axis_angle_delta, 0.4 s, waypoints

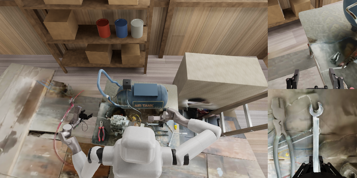R 322 -209 20, 1 16 -99, 100 -2 0, 12. L 370 434 162, 75 -32 -57, -40 -92 -1, 70. Camera -89 12 1370, 51 2 -86, 2 -100 -1

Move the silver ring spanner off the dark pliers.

right position: 0.1 0.2 -0.2; rotation: 0.97 -0.23 0.12 0.3; gripper: 0.0
